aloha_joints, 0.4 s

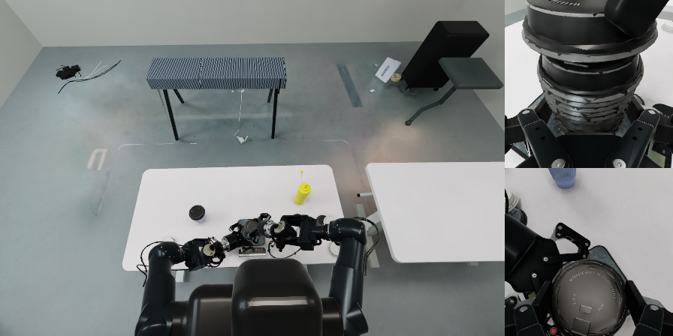R joints 82 -19 -14 98 100 -23 20, 350 -5 162, 29 49 -82, 87 -50 1, 74. L joints -50 6 27 -62 -72 -31 -8, 347 -8 64, 45 -78 -43, -87 -49 0, 84. Camera 56 4 1252, 49 -1 -87, -2 -100 1
[-0.869, 0.112, 0.472, -1.075, -1.260, -0.539, -0.134, 0.96, 1.423, -0.329, -0.238, 1.702, 1.737, -0.403, 0.344, 0.85]

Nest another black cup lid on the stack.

[-0.869, 0.112, 0.472, -1.075, -1.260, -0.539, -0.134, 0.89, 1.386, -0.300, -0.258, 1.662, 1.706, -0.376, 0.335, 0.78]
